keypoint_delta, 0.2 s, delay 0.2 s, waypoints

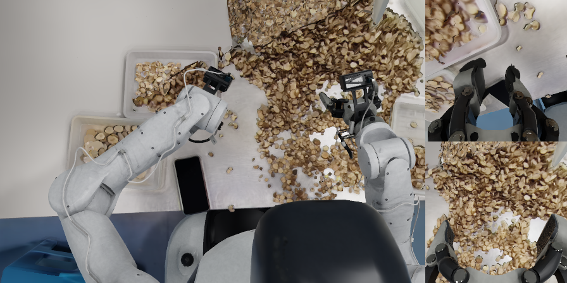R 334 1082 279, -16 59 79, 98 -4 22, 120. L -17 1176 212, 4 100 8, 89 0 -46, 25. Camera 1275, 0 99 13, 100 0 0

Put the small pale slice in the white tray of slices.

L538548475497500499505500495
